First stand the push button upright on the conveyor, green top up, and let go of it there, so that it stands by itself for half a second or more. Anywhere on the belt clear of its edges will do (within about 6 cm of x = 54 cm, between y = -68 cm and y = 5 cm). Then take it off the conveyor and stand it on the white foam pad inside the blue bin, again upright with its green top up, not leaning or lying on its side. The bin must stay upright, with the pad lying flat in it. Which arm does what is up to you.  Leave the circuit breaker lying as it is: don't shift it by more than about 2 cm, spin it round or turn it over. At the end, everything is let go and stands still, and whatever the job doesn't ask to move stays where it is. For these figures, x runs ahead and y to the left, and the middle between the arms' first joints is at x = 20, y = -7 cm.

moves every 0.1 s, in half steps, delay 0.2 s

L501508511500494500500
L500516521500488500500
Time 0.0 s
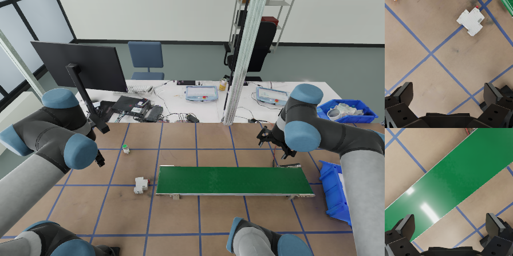C547 R584645353502600503578500437085 L408650346497600497575500434085

L501540551500474500500
L498560571500464500500
L499584601500450500500
L498596611500444500500
L499602621500436500500
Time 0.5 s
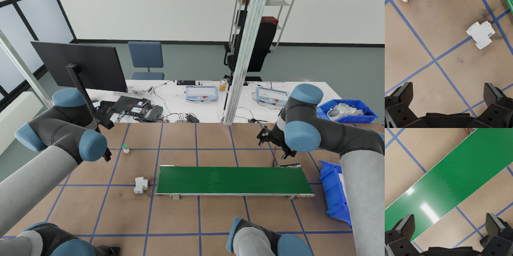C547 R584645353502600503578500437085 L408659358498600498587501451085

L499602621502432501500
L498600623502428501500
L499602621502428501500
L498600623501432498500
L499600621501436498500
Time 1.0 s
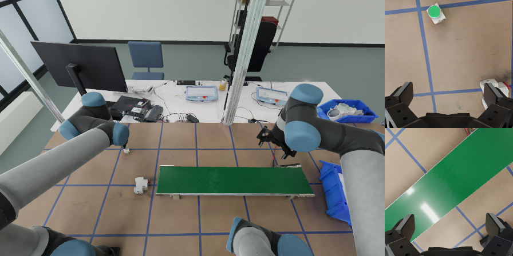C547 R584645353502600503578500437085 L408681386499600499600501501085

L499590609501446498500
L498580596500452500500
L498556566500466500500
L496538545500476500500
L497518516500490500500
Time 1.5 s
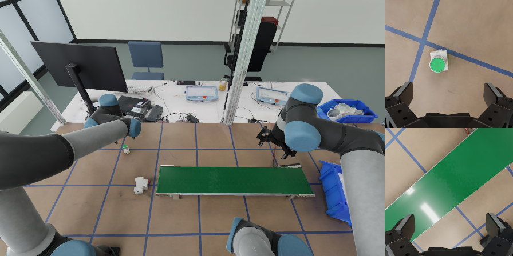C547 R584645353502600503578500437085 L408699408500600500592500539085

L498510506
L499504497
L497504497
L497504497
L499502497
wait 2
L488506492
L478512484
L471544478500502500488
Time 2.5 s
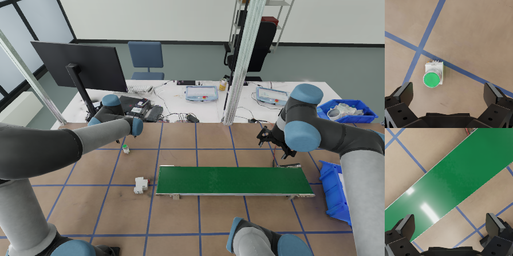C547 R584645353502600503578500437085 L408702412500600500589500546085

L473568481500504500488
L483584488500504500479
L491578495500502500489
L500556500500500500479
L500538500500500500488
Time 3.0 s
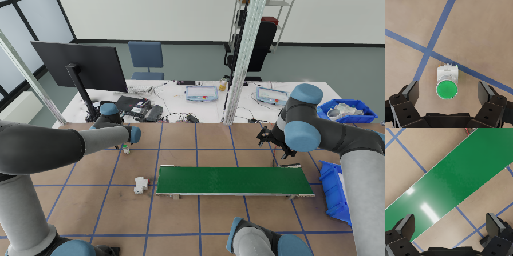C547 R584645353502600503578500437085 L403716408500600500590500544062

L500516500500500500490
L498508499
hold
hold
hold
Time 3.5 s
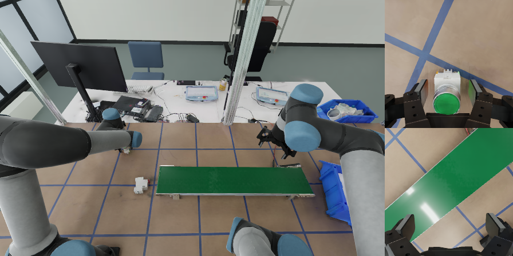C547 R584645353502600503578500437085 L403721408500600500590500544050

hold
L500502500500500500465
L500502500500500500465
L500502500500500500468
L500500500500500500482
L500486500500500500487
L500474500500500500487
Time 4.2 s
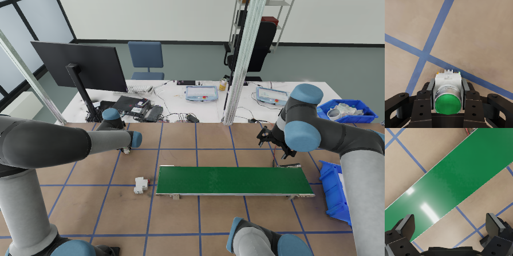C547 R584645353502600503578500437085 L403721408500600500590500544028

L503436499500502500487
L504406499502504501490
L535380484502514501490
L562376470502522501490
L604412445500534500490
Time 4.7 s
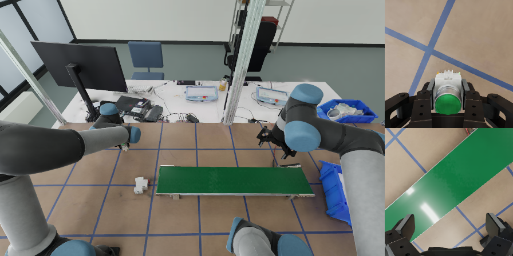C547 R584645353502600503578500437085 L404708407500600499591501542028

L623450432500538500490
L639486421500546500490
L641490421503550499490
L639496421503556499490
L639496421503558499490
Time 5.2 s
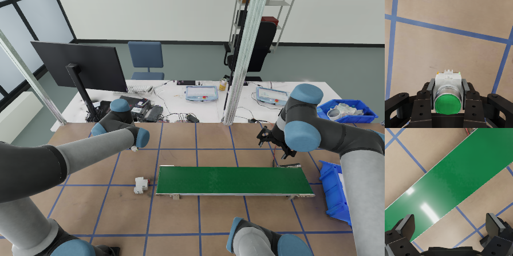C547 R584645353502600503578500437085 L430697392499600499599501512028

L639498421500560500490
L639498421500560500490
L639498421500556500490
L640496419501554498490
L640496419501548498490
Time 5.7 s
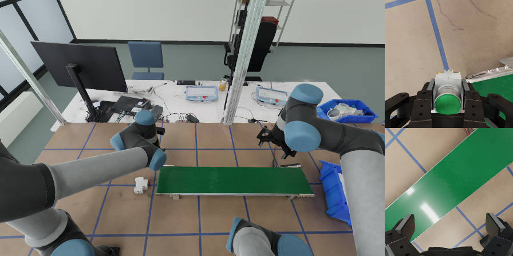C547 R584645353502600503578500437085 L457697376499600499596501472028

L638498418501544498490
L624498427500534500490
L611498437500528500490
L579496458500516500490
L554498469503508499490
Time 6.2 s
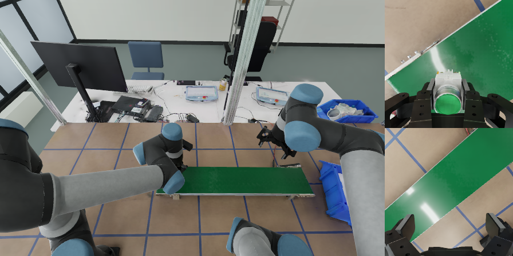C547 R584645353502600503578500437085 L486697359499600499581500442028

L525496487
L513498494
L504496499
L504496499
L503496499
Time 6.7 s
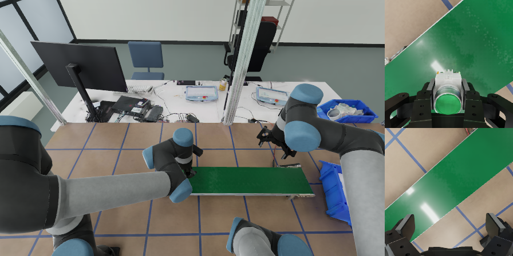C547 R584645353502600503578500437085 L495697354500600500578501437028

L503496499
L503498499
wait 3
L502512501
L502526501
L500532500
L498530499
L498522499
L498516499
L498510499497500501527
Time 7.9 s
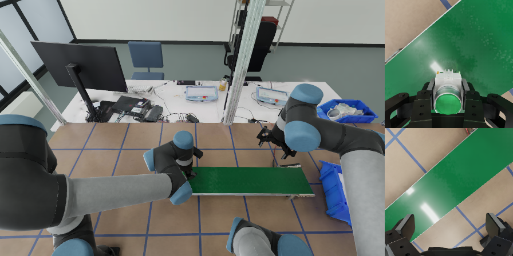C547 R584645353502600503578500437085 L496701354500600501578500437028

L496508499497500501527
L496506499499500502527
L496504499500500500517
L498504499500500500505
hold
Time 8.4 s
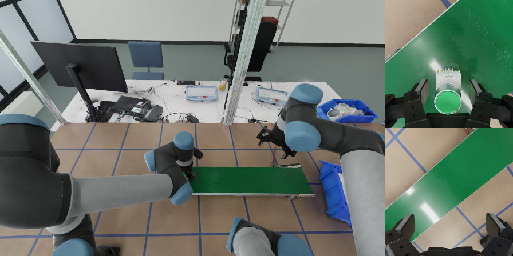C547 R584645353502600503578500437085 L496703354500600500578500437052

hold
hold
R487506500 L498488499500500500508
R477512501 L500474500500500500508
R441526500 L500434500500500500515
R418538501 L501406503500500500509
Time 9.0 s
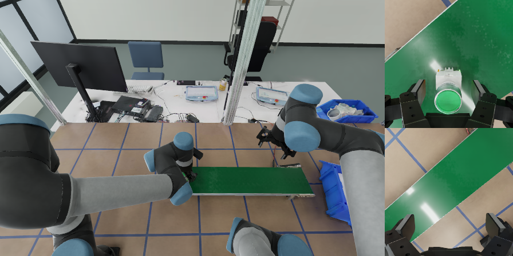C547 R582646353502600503578500437085 L495701354500600500578500437063

R382554502 L479372501500500500516
R368562504497500501500 L456364500501500498509
R356566502 L408390500501500498513
R358566503 L376424500501500498505
R356566502 L349460500
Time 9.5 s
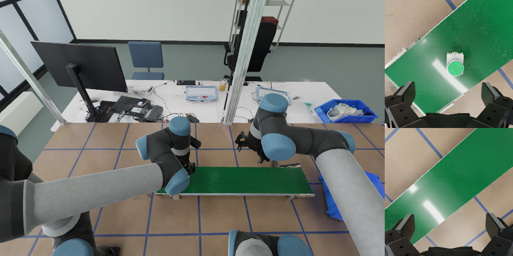C547 R561656353502600502578500437085 L490680354499600500578500437080

R356566502 L345468498
R356568502497500501500 L341476497
R357568500 L341476497
R356566502 L341478497
R356562502 L344478496
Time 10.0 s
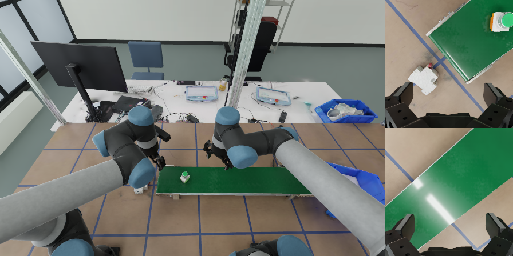C547 R529671353501600501578500437085 L457671353500600500578500437085

R370556504 L358480496
R385550505499500502500 L375482496
R421534504 L413490497
R446522504 L440494497
R476506503 L475498498
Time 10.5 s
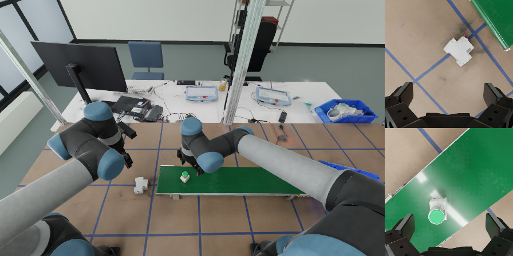C547 R500684354501600500578499437085 L426666353500600500578500437085

R486500504 L488498498
R495496503
R497496503
R497498501
R497498501
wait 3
R498512499
R499524497500498500500
R499554496500496500488
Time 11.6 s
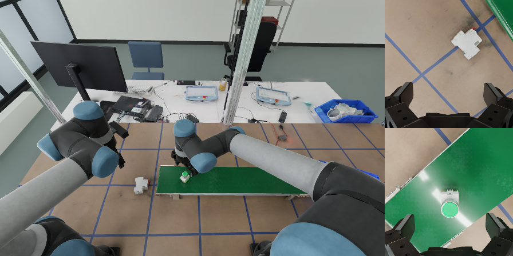C547 R495686354500600500578500437085 L420666353500600500578500437085

R500576494500496500488
R499584496500498500478
R499574496498498499489
R501552496498498499478
R501538496498498499488
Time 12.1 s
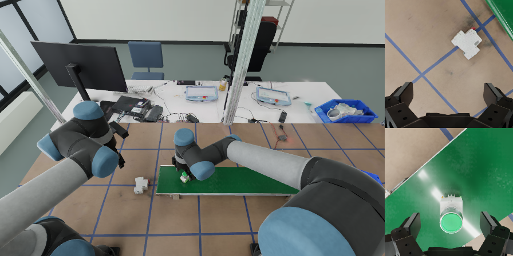C547 R495699354500600501579501438066 L420666353500600500578500437085

R503518497500500500489
R503510497
R504504495
R503504497
R503502497
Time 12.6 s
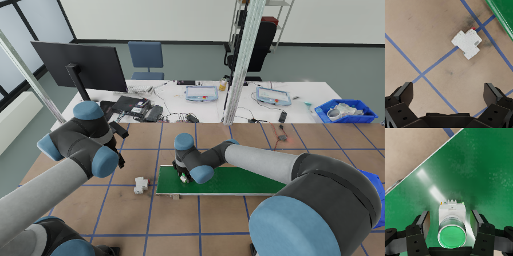C547 R495704354500600501579500439049 L420666353500600500578500437085

hold
hold
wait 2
R500500500500500500465
R500502500500500500465
R500502500500500500468
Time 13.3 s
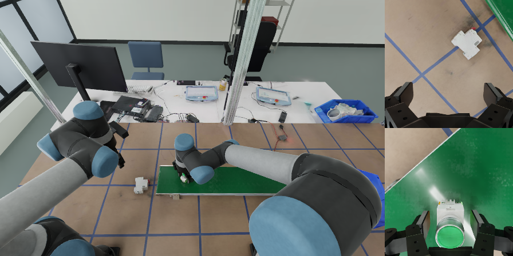C547 R495705353500600500579500439047 L420666353500600500578500437085

R500502500500500500484
R500486500500500500487
R500472500500500500487
R504432501500500500487
R506402502
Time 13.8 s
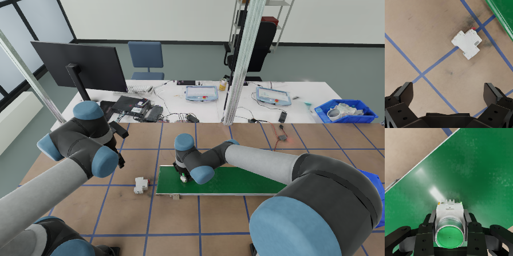C547 R495703353500600500579500439028 L420666353500600500578500437085

R542380505
R579384509500502500490
R627422511500508500490
R646460511500512500490
R661490510502516501490
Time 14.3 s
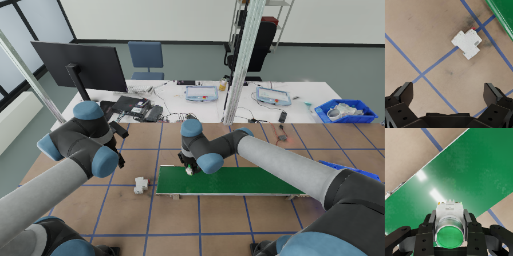C547 R507681354501600500578499438028 L420666353500600500578500437085

R663494510502518501490
R663496508502522501490
R663498508500526500490
R661498508500528500490
R662500506500530500490
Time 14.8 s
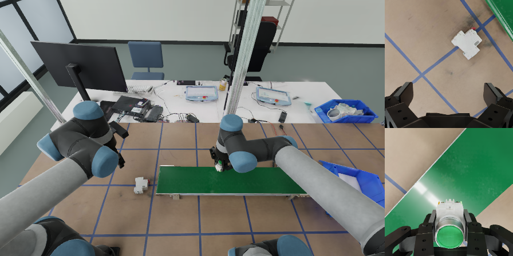C547 R544680356500600500568500427028 L420666353500600500578500437085

R663500504500532500490
R663500502500536500490
R662500500500538500490
R661500495500538500490
R662500493500538500490
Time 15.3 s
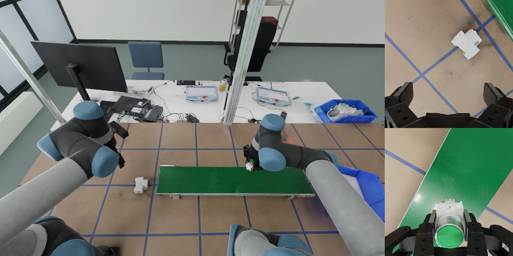C547 R580680357500600500546500411028 L420666353500600500578500437085

R662500493500538500490
R662498491500538500490
R662498491500538500490
R665496490500538500490
R665498490500536500490
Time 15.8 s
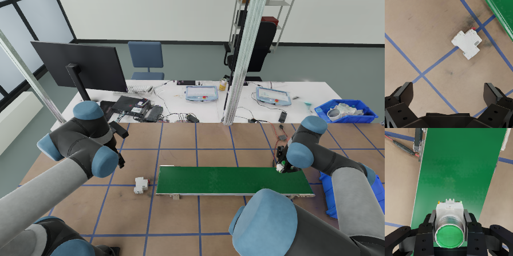C547 R613680355500600500521500402028 L420666353500600500578500437085

R666496488500534500490
R664498488501534498490
R664496486501532498490
R665498484501530498490
R666498482500526500490
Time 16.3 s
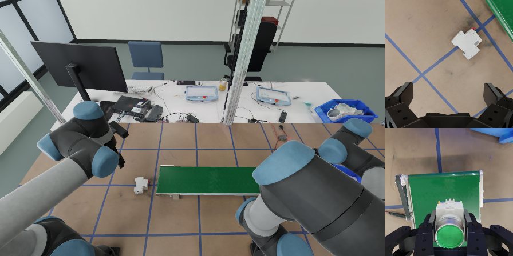C547 R649680352500600500494500400028 L420666353500600500578500437085

R666498482500524500490
R666498480500520500490
R664498479500518500490
R649498481500512500490
R631498484500508500490
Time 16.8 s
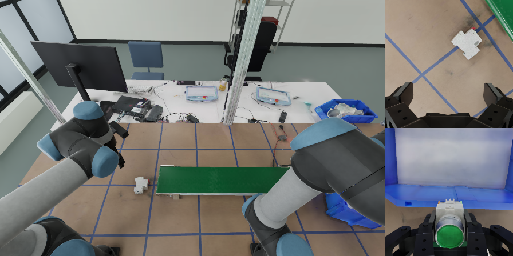C547 R686680348500600499475499403028 L420666353500600500578500437085

R592498488
R564500491
R528500497
R515500499
hold
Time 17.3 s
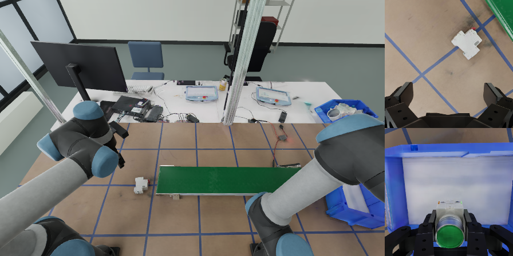C547 R709680344500600499470499405028 L420666353500600500578500437085

hold
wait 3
R491504495
R483510488
R469538478
R463564471
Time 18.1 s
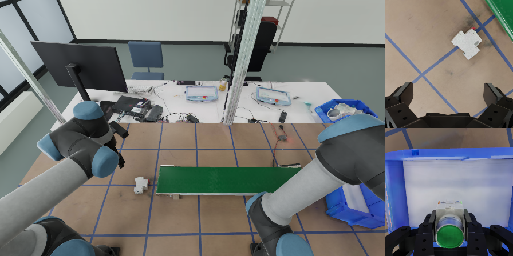C547 R709681344500600499470499405028 L420666353500600500578500437085

R471602480
R484620491
R496620499
R496608499
R498580499
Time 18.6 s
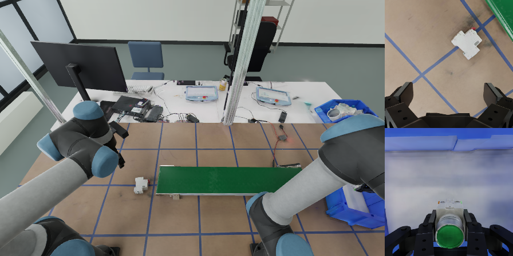C547 R704702340500600500470500405028 L420666353500600500578500437085

R496562499
R496538499
R496530499
R496516499
R496508499
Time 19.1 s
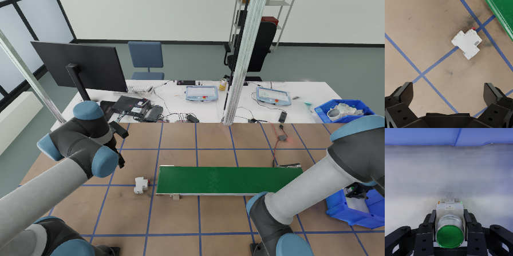C547 R704714340500600500470500405028 L420666353500600500578500437085

R496504499
R496504499
R496502499
R496502499
R496502499
R496502499
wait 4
R498500499500500500527
R498500499500500500527
R498488499500500500536
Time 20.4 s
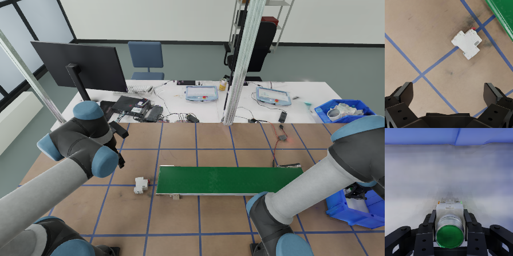C547 R704715340500600500470500405028 L420666353500600500578500437085

R498476499500500500525
R500444500500500500520
R502418501501500498509
R504380501501500498516
R504362501501500498509
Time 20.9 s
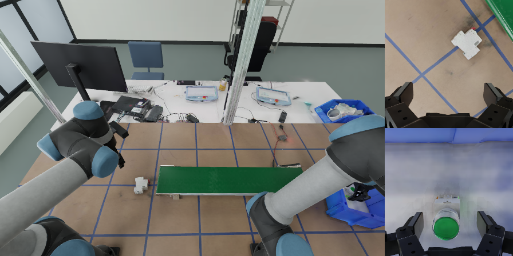C547 R703710340499600499470499405068 L420666353500600500578500437085

R506366502501500498513
R506384502
R506420502
R504442501
R504472501
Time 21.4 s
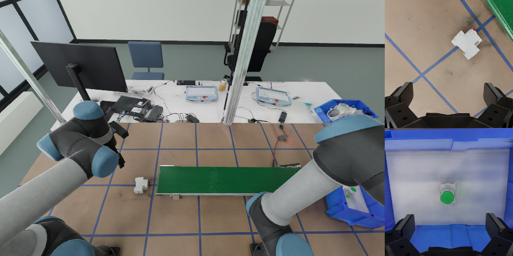C547 R703683340500600499470499405085 L420666353500600500578500437085

R504484501
R504494501
R504494501
R504494501
R504496501
hold
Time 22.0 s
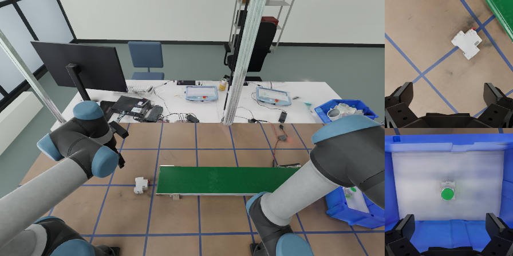C547 R703680340500600500470500405085 L420666353500600500578500437085

hold
hold
hold
hold
hold
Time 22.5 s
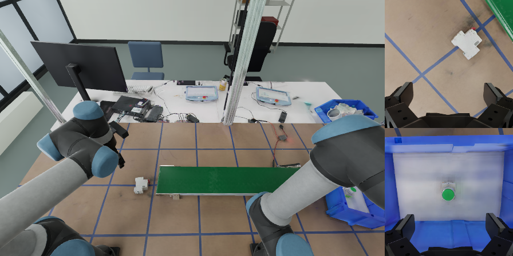C547 R703680340500600500470500405085 L420666353500600500578500437085

hold
hold
hold
hold
hold
